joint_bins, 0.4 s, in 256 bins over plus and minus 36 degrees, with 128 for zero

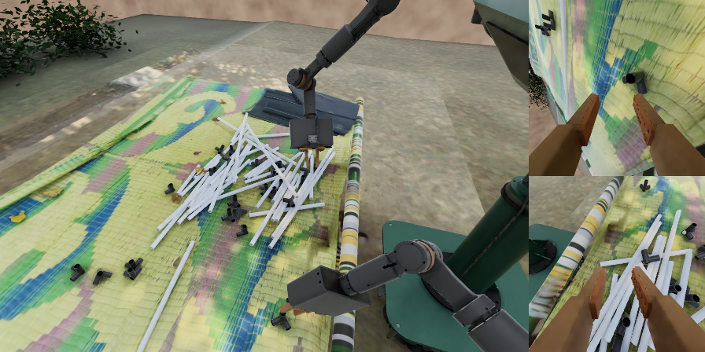R joints 37 113 64 46 -99 -68 42, 416 -47 139, -23 68 -70, 95 31 -2, 22. L joints -112 -70 133 -124 37 75 18, 380 407 83, 61 16 -77, -71 -33 -63, 30. Camera 366 661 668, 22 -73 -64, -96 -29 0

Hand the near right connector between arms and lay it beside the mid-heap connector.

125 174 86 141 85 176 204 74 128 128 128 128 128 128 128 107
